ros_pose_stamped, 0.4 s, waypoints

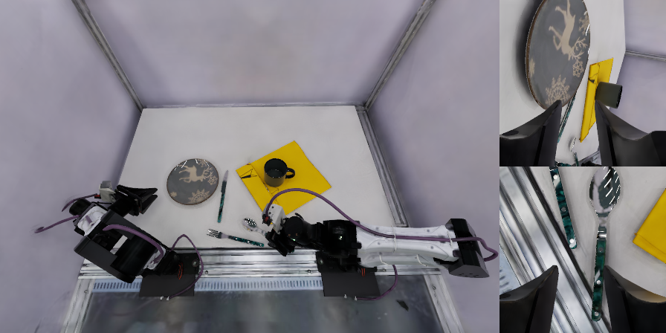R 65 -51 96, 29 68 -68, 88 -47 -9, 44. L 224 377 112, 84 -37 -39, 30 -28 91, 33. Camera -110 14 855, 51 1 -86, -1 -100 -2
right_pose: {position: {x: 0.0648, y: -0.0512, z: 0.0964}, orientation: {x: -0.794, y: -0.455, z: -0.322, w: 0.242}}
right_gripper: {position: 0.0442}
left_pose: {position: {x: 0.2237, y: 0.3768, z: 0.1116}, orientation: {x: 0.728, y: 0.409, z: 0.329, w: 0.441}}
left_gripper: {position: 0.0328}

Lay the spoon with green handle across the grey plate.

right_pose: {position: {x: 0.0809, y: -0.0668, z: 0.0782}, orientation: {x: -0.811, y: -0.444, z: -0.335, w: 0.184}}
right_gripper: {position: 0.0434}
left_pose: {position: {x: 0.2193, y: 0.3800, z: 0.1199}, orientation: {x: 0.728, y: 0.420, z: 0.318, w: 0.439}}
left_gripper: {position: 0.0320}
